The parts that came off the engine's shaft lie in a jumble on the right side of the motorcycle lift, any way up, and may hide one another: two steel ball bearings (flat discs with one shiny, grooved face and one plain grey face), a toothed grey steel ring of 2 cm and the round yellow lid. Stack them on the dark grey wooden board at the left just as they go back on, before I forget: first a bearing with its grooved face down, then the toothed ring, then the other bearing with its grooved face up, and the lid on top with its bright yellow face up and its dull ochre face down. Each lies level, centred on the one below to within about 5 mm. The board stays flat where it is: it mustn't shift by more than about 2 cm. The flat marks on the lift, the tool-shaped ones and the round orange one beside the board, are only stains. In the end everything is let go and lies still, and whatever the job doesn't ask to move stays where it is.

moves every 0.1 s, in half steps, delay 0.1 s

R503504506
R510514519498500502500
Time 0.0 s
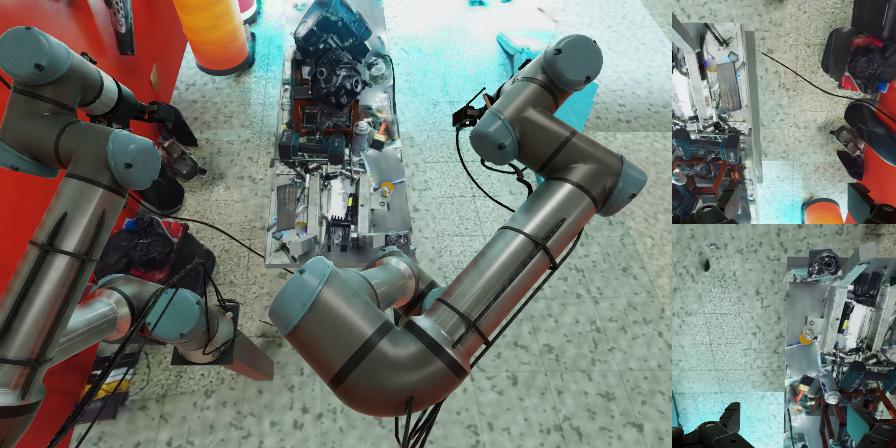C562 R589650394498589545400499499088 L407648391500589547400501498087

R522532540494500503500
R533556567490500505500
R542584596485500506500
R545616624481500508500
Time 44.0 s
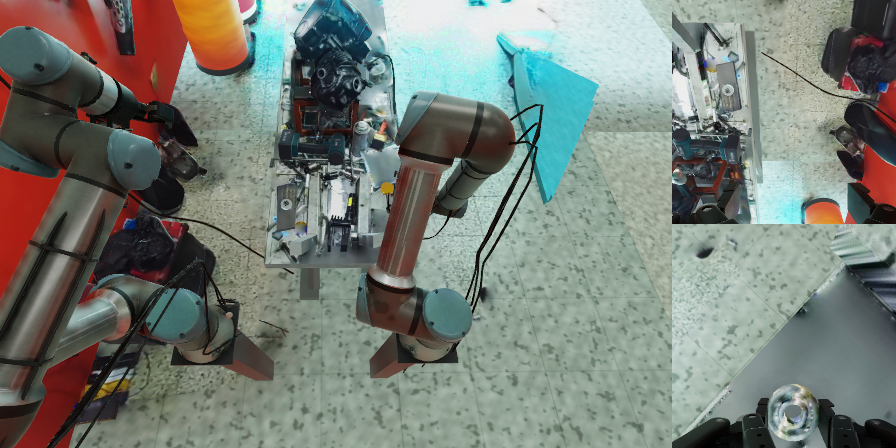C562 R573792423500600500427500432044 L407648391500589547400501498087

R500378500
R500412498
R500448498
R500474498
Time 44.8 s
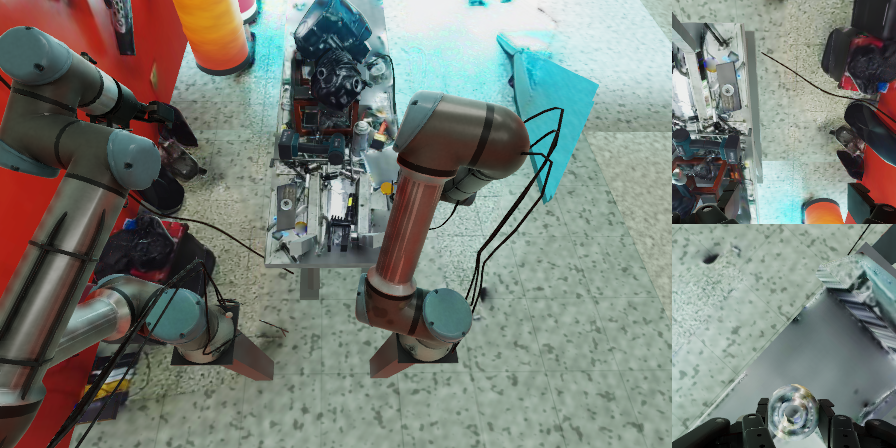C562 R572779423500600500427500432044 L407648391500589547400501498087

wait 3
R487502509
R451502531
R392504560
R316506586
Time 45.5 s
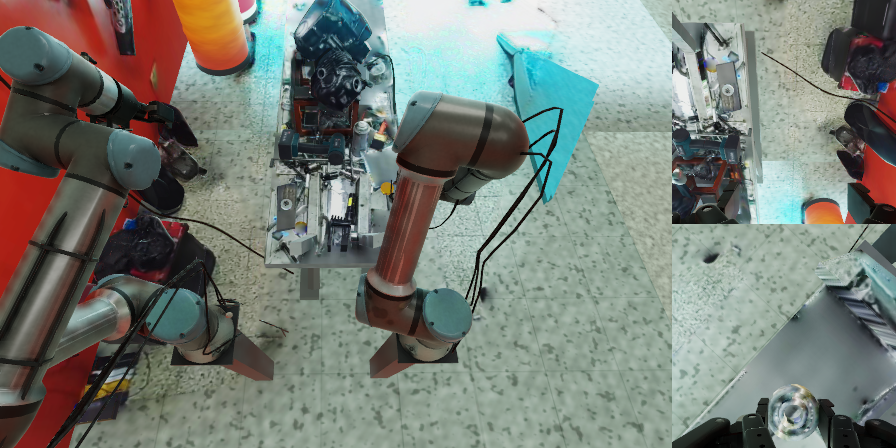C562 R569779425500600500427500432044 L407648391500589547400501498087

R237506598
R271504578
R216504568
R285502543
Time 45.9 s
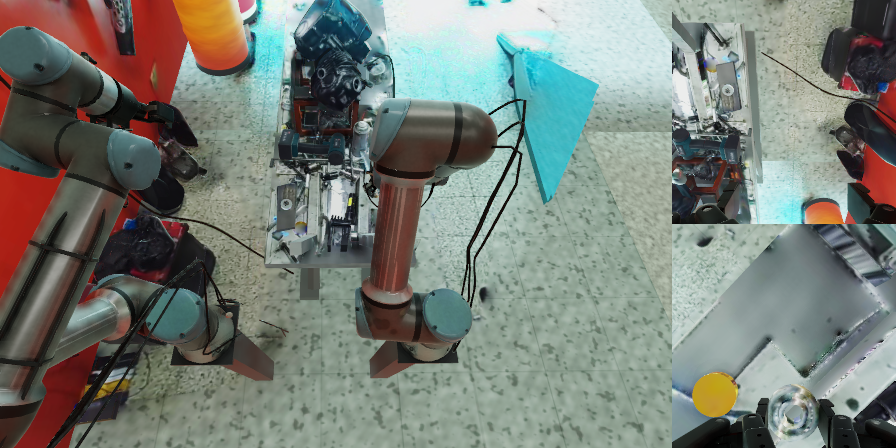C562 R539779437500600500427500432044 L407648391500589547400501498087

R226502529
R289502516
R228500498
R290502492
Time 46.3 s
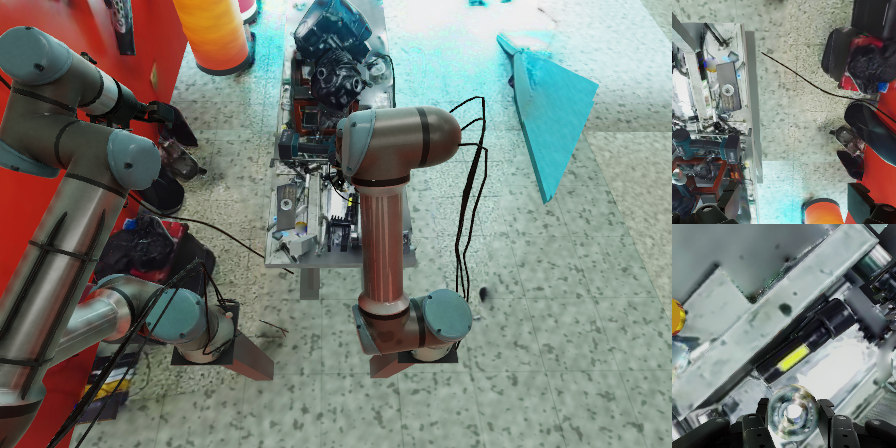C562 R514779440500600500427500432044 L407648391500589547400501498087

R244500471
R223500451
R276500453
R285500444
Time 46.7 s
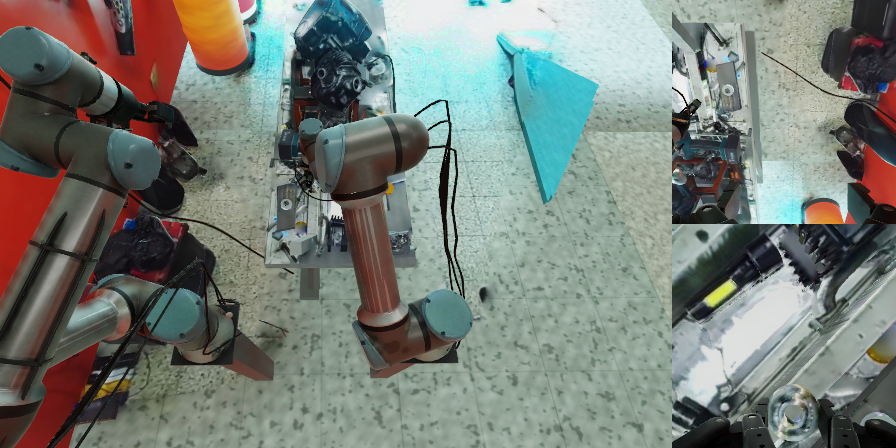C562 R483779437500600500427500432044 L407648391500589547400501498087

R332500449
R383500460
R425500474
R460502484
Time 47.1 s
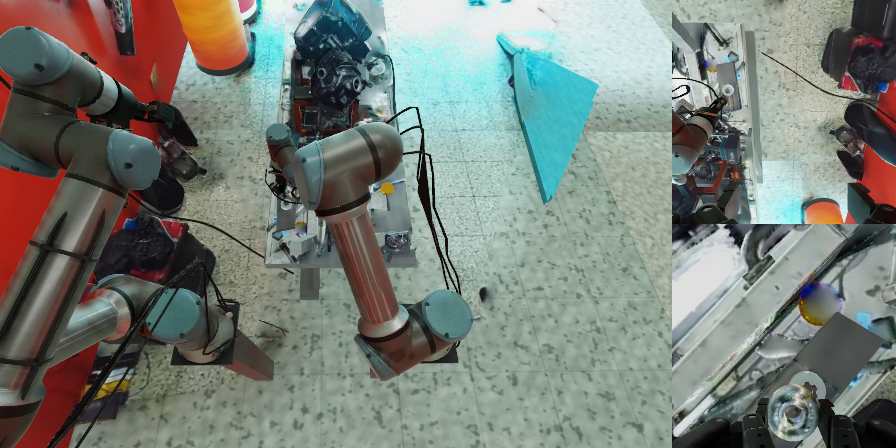C562 R465779432500600500427500432044 L407648391500589547400501498087

R479502492
R489502495
R496502496
R498502498
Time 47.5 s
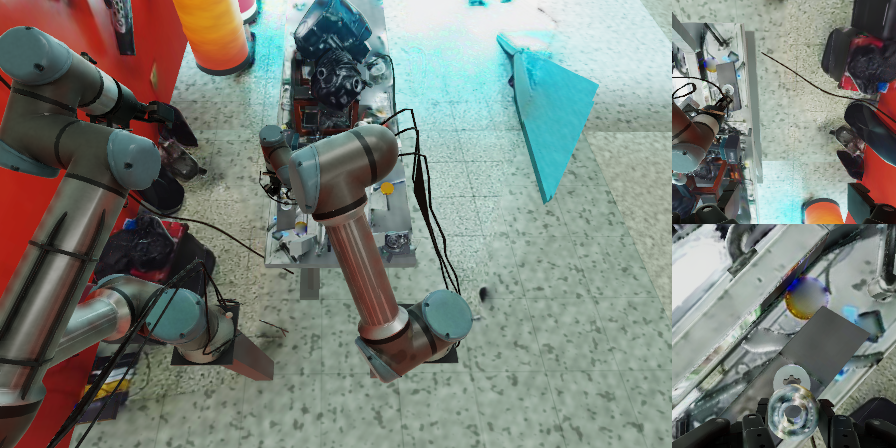C562 R462779431500600500427500432044 L407648391500589547400501498087

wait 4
R504520498
R509556493
R511574489
R511566491
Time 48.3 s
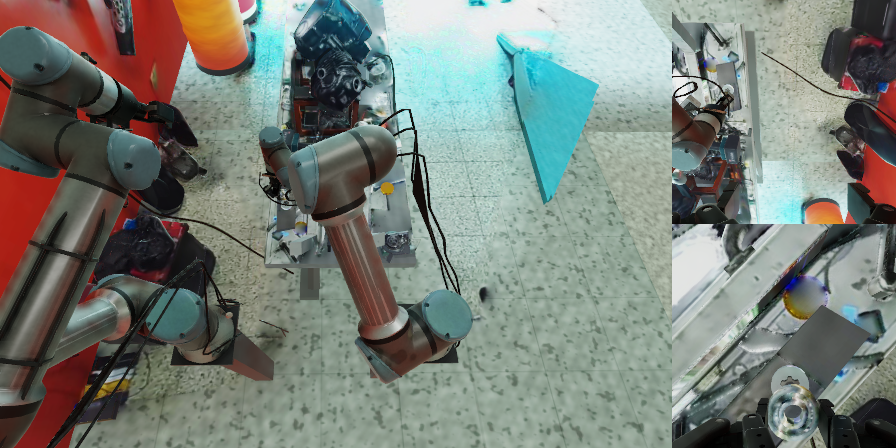C562 R463784430500600500427500432044 L407648391500589547400501498087

R509548493
R506528495
R504514498
R502506500
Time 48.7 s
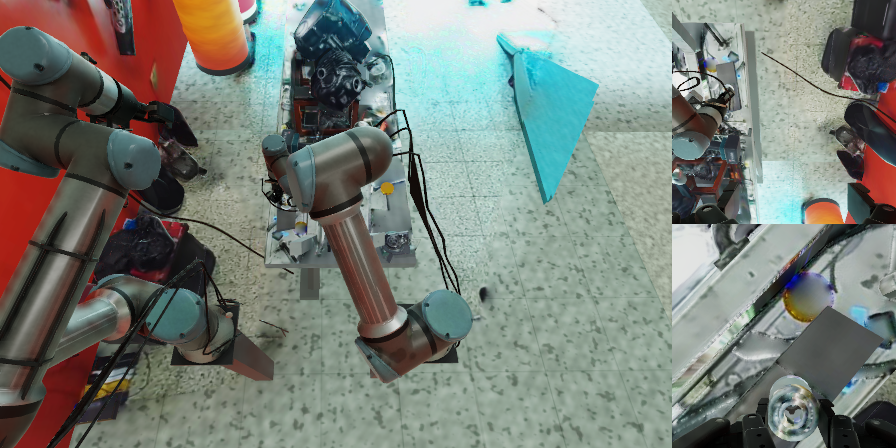C562 R463788429500600500427500432044 L407648391500589547400501498087

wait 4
R500502500
R500506500
R500508500
R500510500
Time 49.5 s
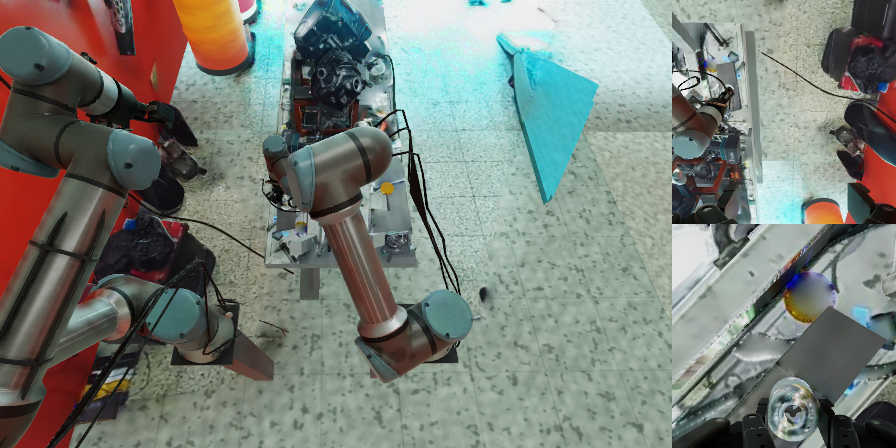C562 R464789429500600500427500432044 L407648391500589547400501498087

R500510500
R500508500
R500506500
R500504500
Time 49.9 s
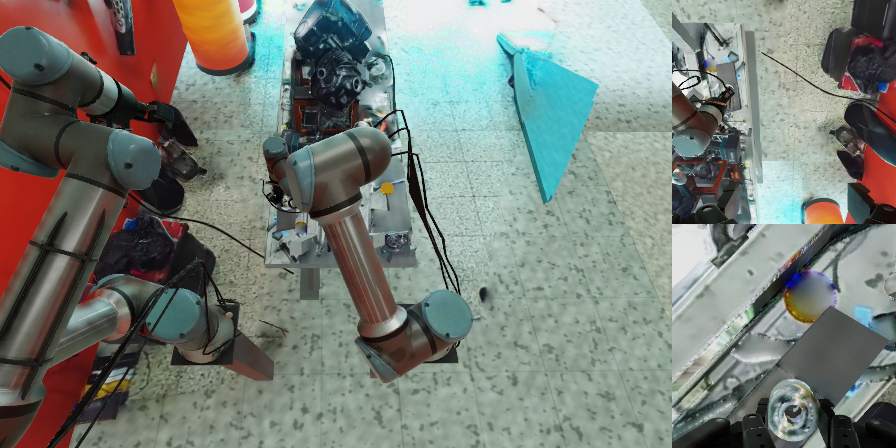C562 R464790429500600500427500432044 L407648391500589547400501498087

R498502500500500500527
R498502500500500500527
R498500500500500500527
R498498500500500500527
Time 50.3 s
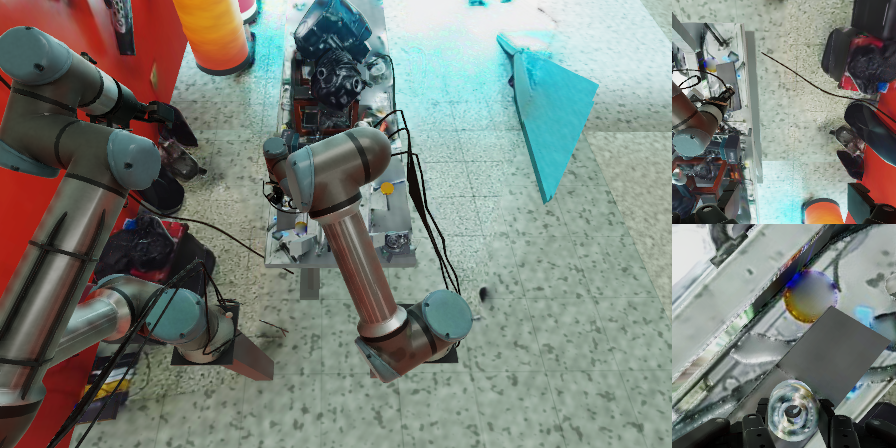C562 R464791429500600500427500432045 L407648391500589547400501498087

R498498500500500500525
R500498500500500500509
R500474500
R500450500
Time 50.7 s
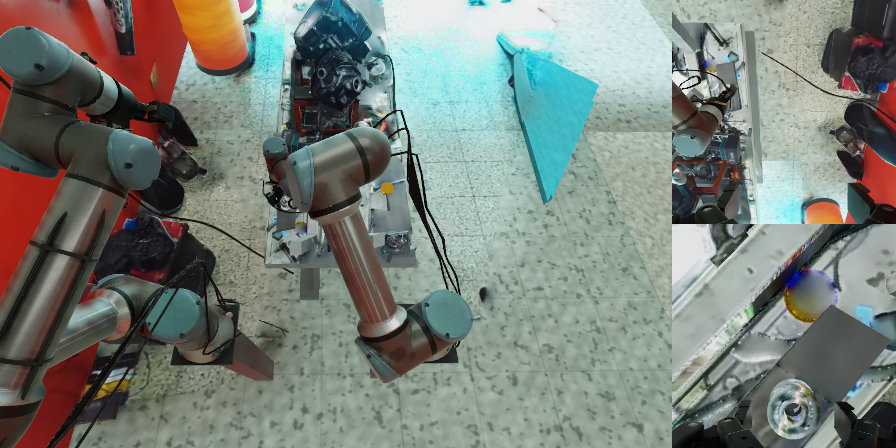C562 R464790429500600500427500432070 L407648391500589547400501498087

R500424500
R500408500
R500426500
R500446498
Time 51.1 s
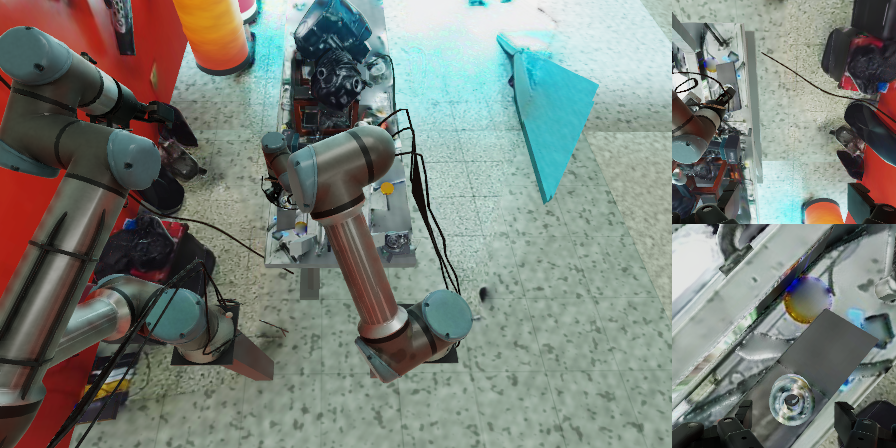C562 R464782429500600500427500432070 L407648391500589547400501498087

R500468498
R500482498
R500490500
R502494500
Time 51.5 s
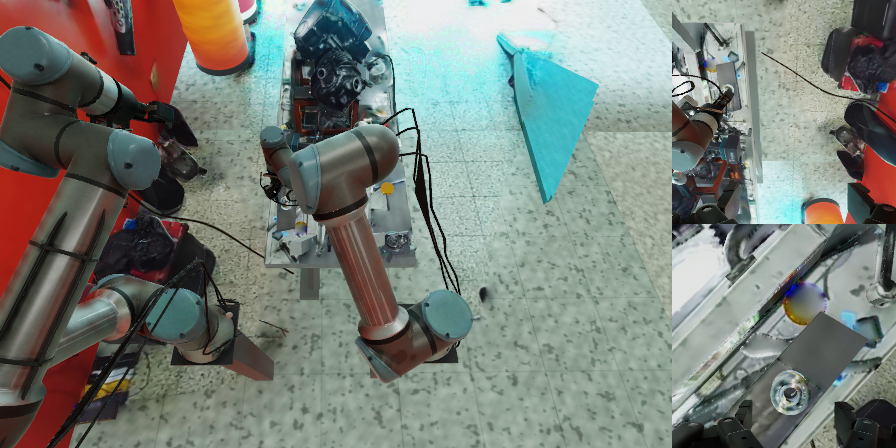C562 R464778429500600500427500432070 L407648391500589547400501498087

hold
hold
hold
hold
